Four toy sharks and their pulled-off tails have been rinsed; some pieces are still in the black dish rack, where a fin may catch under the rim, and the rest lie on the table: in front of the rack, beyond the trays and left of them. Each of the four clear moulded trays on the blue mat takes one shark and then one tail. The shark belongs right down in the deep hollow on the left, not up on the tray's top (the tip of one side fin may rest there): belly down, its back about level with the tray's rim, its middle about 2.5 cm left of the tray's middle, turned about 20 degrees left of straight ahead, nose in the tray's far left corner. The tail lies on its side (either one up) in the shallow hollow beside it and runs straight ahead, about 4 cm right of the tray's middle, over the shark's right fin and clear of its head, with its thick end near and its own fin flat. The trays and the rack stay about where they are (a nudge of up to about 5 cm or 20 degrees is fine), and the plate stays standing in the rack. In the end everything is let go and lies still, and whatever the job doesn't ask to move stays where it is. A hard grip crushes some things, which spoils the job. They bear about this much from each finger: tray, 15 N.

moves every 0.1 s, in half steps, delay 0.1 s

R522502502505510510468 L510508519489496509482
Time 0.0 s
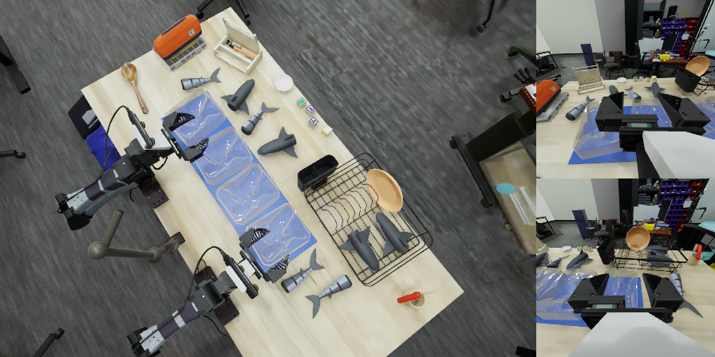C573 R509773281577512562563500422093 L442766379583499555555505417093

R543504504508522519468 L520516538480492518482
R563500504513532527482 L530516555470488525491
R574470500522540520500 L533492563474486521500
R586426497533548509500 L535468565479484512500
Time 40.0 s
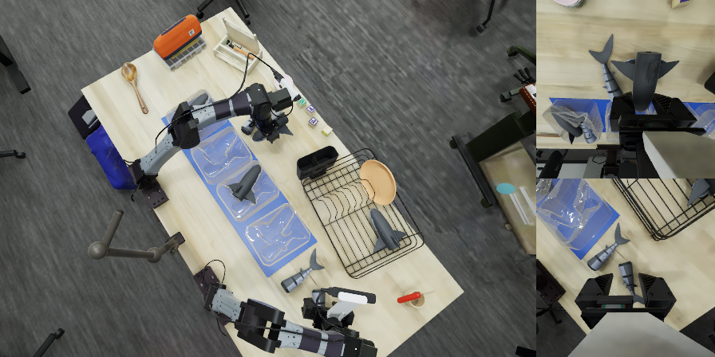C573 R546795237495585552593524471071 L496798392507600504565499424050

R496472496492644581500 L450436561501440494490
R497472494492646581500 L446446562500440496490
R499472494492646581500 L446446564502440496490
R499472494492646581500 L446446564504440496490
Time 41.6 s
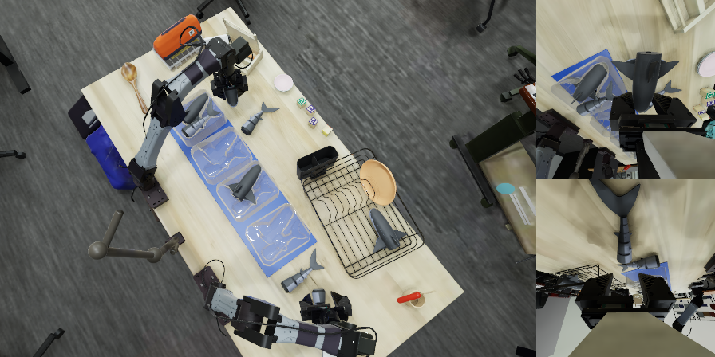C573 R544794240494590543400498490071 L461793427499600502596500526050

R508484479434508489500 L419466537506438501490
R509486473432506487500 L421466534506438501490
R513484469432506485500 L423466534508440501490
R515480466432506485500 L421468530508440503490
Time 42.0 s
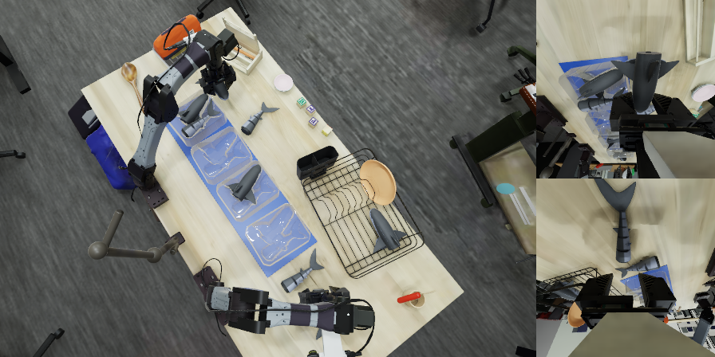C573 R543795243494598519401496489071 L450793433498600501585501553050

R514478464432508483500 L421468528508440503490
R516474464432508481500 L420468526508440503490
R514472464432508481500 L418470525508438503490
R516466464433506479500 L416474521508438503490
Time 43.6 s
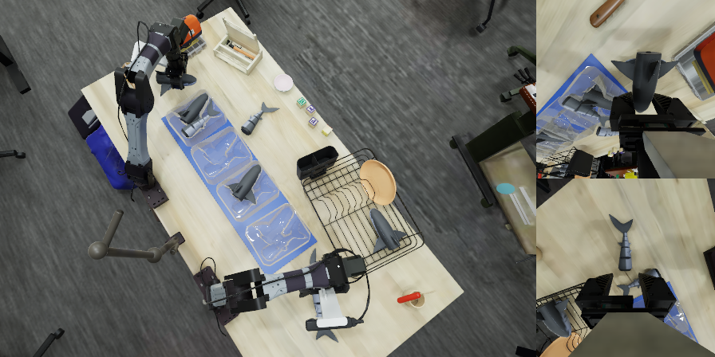C573 R545793240503594466400500490071 L413798445494600499507501600050

R502494500 L467478495504478504490
L467476495504480504490
L467478493505480506490
L469478493503480506490
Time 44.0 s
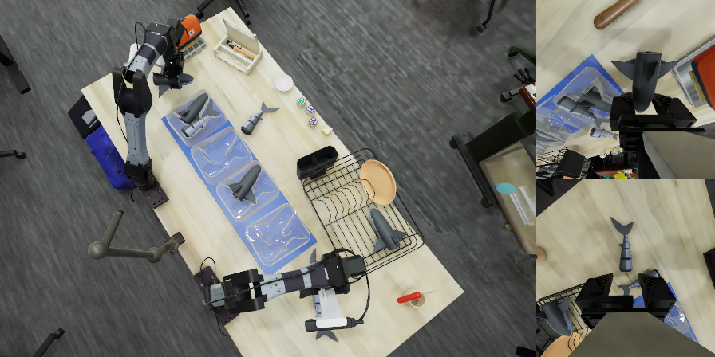C573 R545792240504594466400500490071 L410799446494600499499501600050

L469478493503482506490
L473476493505486506490
L477476492503490506490
L483474490503492506490
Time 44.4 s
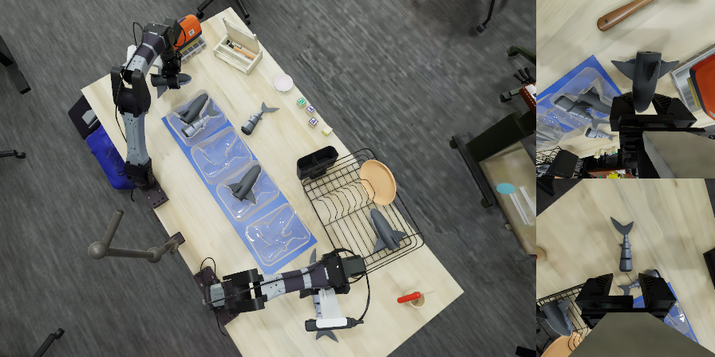C573 R545792240504594466400500490071 L408800446494600499494501600050

L485472491502494504490
L485472491502494504490
L485472491502494504490
L487474491502494504490
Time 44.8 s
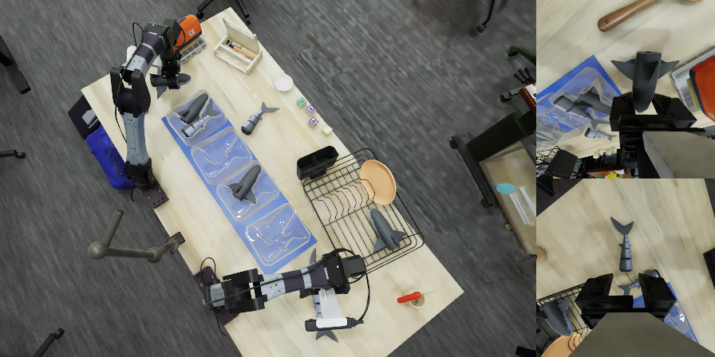C573 R545792240504594466400500490071 L407798446494600500492500600050

L489482491
L493492491
L495502492
L500506496
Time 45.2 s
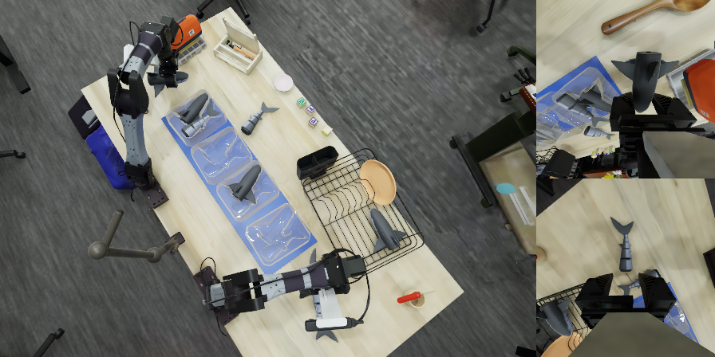C573 R545792240504594466400500491071 L406795445492600501490498600050

L500506498
L500506498
L502506500
L502506500
L502506500
L502506500
L502504500
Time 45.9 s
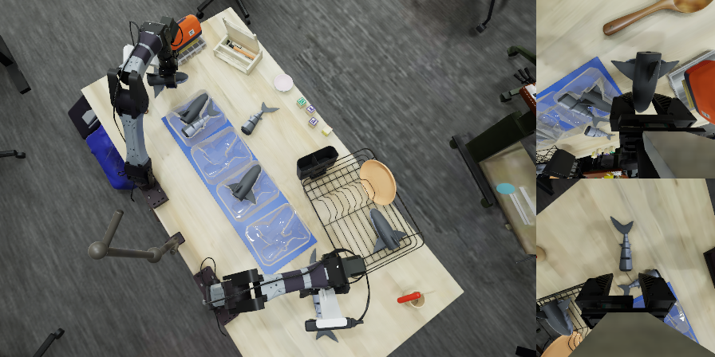C573 R545792240504594466400500491071 L406796445492600500490499600050

L502504502
L502504502
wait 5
R502526498 L502518504500504498490
R503554494 L502532504499506494490
R501578492 L502550504499506494490
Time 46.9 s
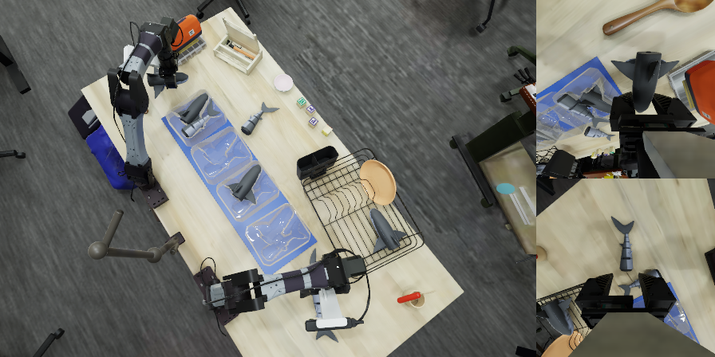C573 R546794240505594467400502490071 L406797445492600500491499600050

R497594492 L505560506499504494490
R502586496 L505560508501504494490
R502582500 L507560511503504494490
R500562500 L507544511502504496490
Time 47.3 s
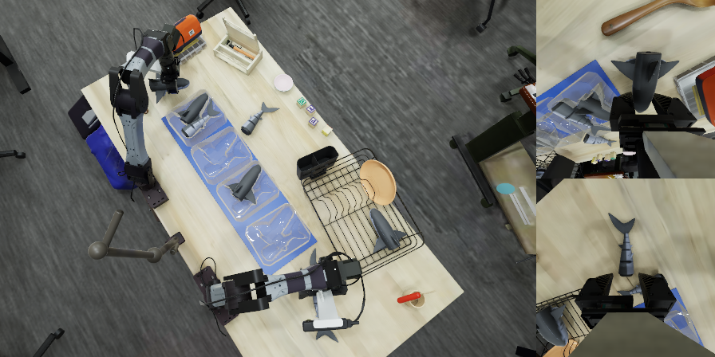C573 R546803239506594467400503491071 L405806444492600499492500600050

R498546498 L507526511
R494534499499502506500 L505512512
R490532497497502508500 L505508508
R486532497497502510500 L504506504500502496514
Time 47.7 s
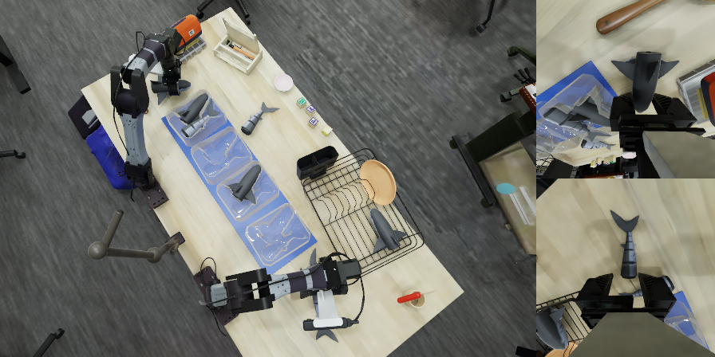C573 R547805239508594467401505491071 L405809445493600500492499600050

R486532497497502510500 L504506502500502496510
R486526497497500508485 L504506502500502496509
R490516497498500504485 L504506500
R492506499498500502460 L502484498
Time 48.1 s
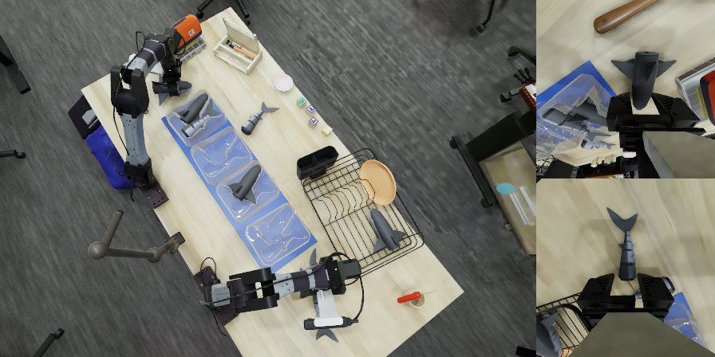C573 R545809239504594466400501491057 L406809445494600501493499600060

R498500500498500500460 L502460498
R500498500500500500460 L502430498
R500498500500500500460 L502408496
R500498498500500500460 L499422488
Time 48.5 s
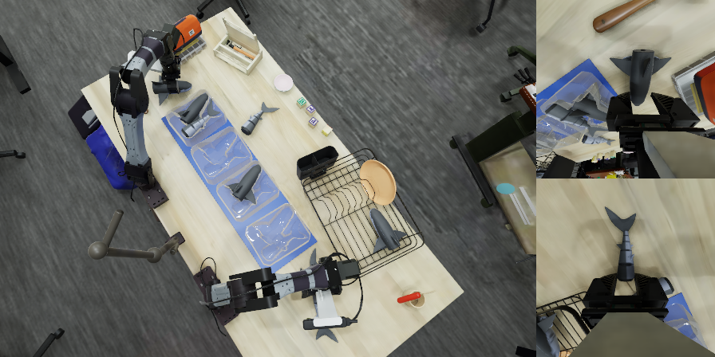C573 R545809239504594466400501491047 L407801448495600503493497600060

R498464500 L498428480494500501500
R498428502 L498428476492500501500
R493402509498492498490 L498440480492526501515
R490384517499486494490 L498464480492552503515
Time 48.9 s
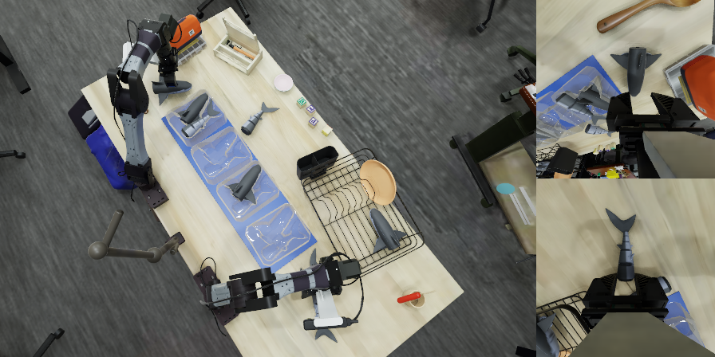C573 R545805239502594466400499491047 L407790448496600504495496600066

R478378520499482494490 L496492476488574503509
R480402516498484496490 L498498480490562503500
R478406520498478496490 L499498486490570503500
R472410523496474496490 L499498488490578503500
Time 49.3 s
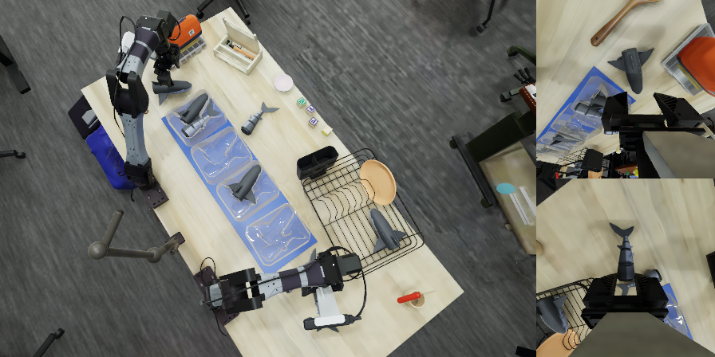C573 R543793242507594467401502484047 L407790446495600502526500597075

R467400530496468496490 L499498490492588503500
R464396542495460490490 L499496494492608503500
R459402547495454488490 L500496496492624501500
R465428532495464492490 L500496496494598501500
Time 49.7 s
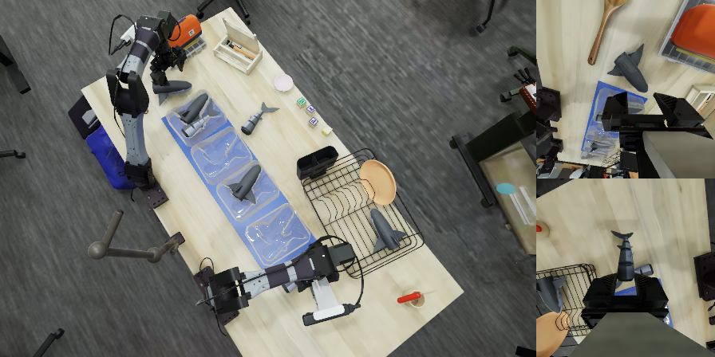C573 R539781250514594468406503467047 L406790445495600500567503574075

R461450530495462494490 L500496498494604501500
R457468533493458495490 L502496498494616501500
R450476543491450493490 L502496500492632501500
R452474557495444488490 L502496500492642501500
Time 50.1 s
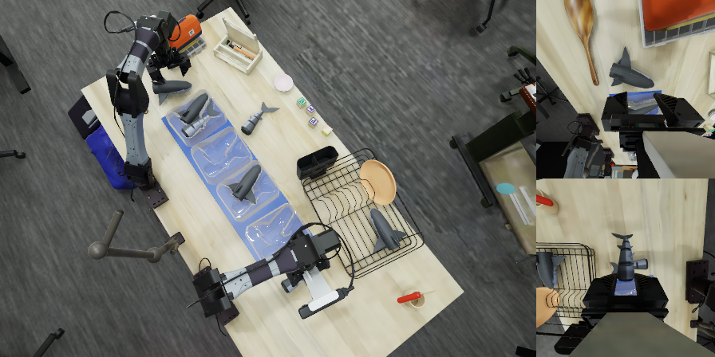C573 R531778257520593470414502448047 L406790444495600499595505529075

R462474560496446484490 L502496502494646501500
R466476558498446484490 L502494502494650501500
R468478558498446484490 L502494502494652501500
R468480560498446484490 L502494502494652501500
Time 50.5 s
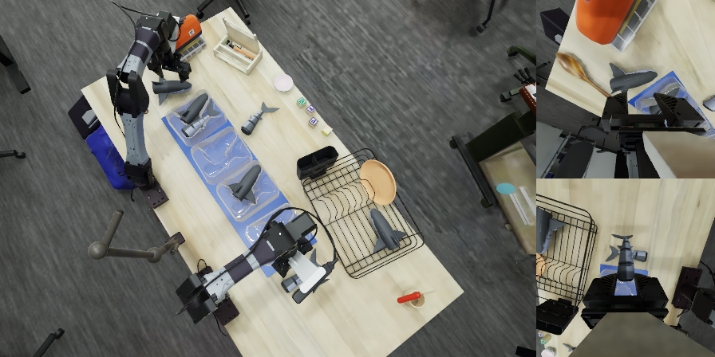C573 R522777267530592476433503426047 L405790444495600498592504461075

R468478562498448484490 L502494502494652501500
R468480562500448484490 L502494502494652501500
R466480562500448484490 L482492500501620492500
R466480562502448484490 L464490498506586479500
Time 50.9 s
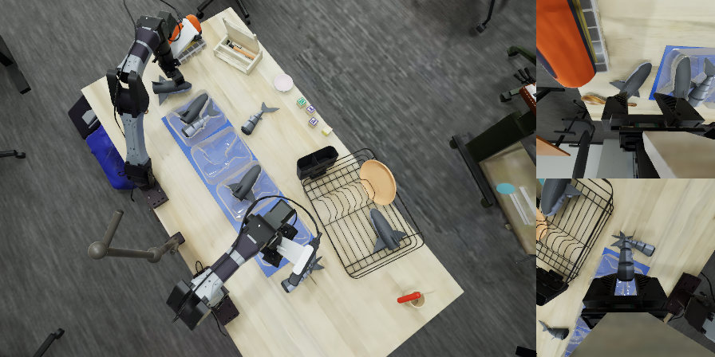C573 R515777277538591484456503411047 L405790444495600498545501411075

R466478564502446482490 L445486498511560467500
R469478566502448482490 L440468506518546458500
R467478566502448484490 L453456513525542453500
R469478568504448483490 L467456511525542451500
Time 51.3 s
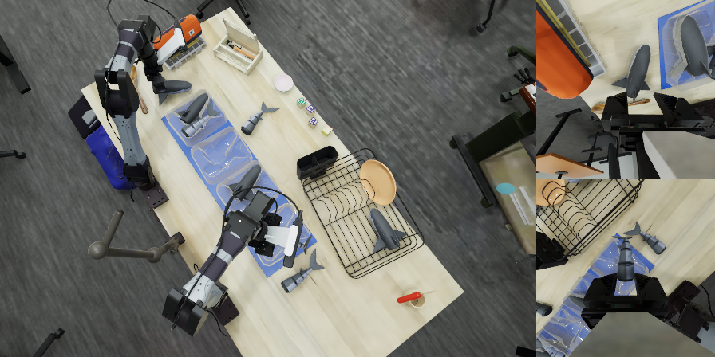C573 R507777287544589495482503402047 L390792442509600497525494403075

R467478568504448483490 L495466507520534464500
R467478568504446483490 L515470507515524474500
R465476572506446483490 L531474505512516485500
R465476574507446485490 L535472504511512487500
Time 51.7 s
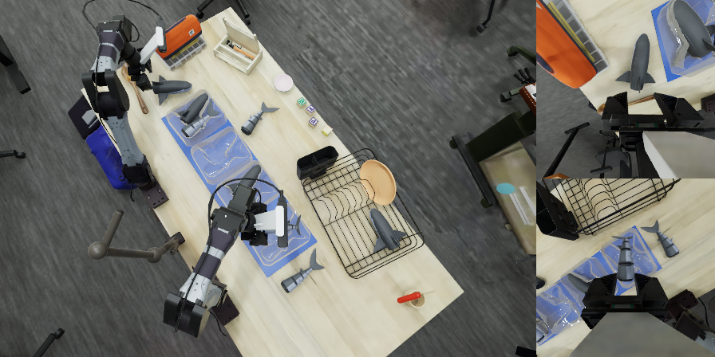C573 R500777297547588506510502401047 L385791443521598499514496401075

R463478574507446485490 L531472505509508491500
R464480576509446485490 L526474503509506491500
R478482557509462487490 L523474504509504493500
R480486554509464489490 L515478505508502495500
